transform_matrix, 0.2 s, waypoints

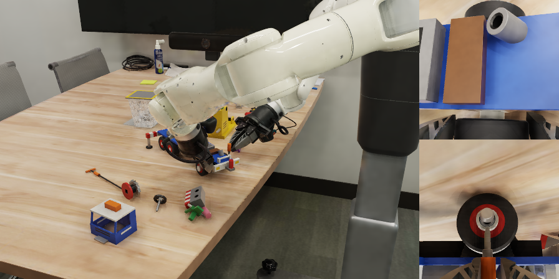R 380 6 63, 49 71 -50, -82 57 0, 9. L 436 90 29, -9 -51 -86, -82 53 -23, 46. Camera 47 1043 529, 33 -86 -38, -93 -36 -1
right matrix: -0.285 -0.821 0.494 0.380 -0.414 0.571 0.709 0.006 -0.864 -0.003 -0.503 0.063; gripper: 0.009
left matrix: -0.564 -0.821 -0.090 0.436 -0.683 0.525 -0.507 0.090 0.463 -0.225 -0.857 0.029; gripper: 0.046

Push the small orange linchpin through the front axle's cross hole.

right matrix: -0.288 -0.817 0.500 0.379 -0.401 0.577 0.712 0.006 -0.870 0.005 -0.494 0.050; gripper: 0.000
left matrix: -0.564 -0.821 -0.090 0.436 -0.684 0.525 -0.506 0.090 0.463 -0.223 -0.858 0.029; gripper: 0.034
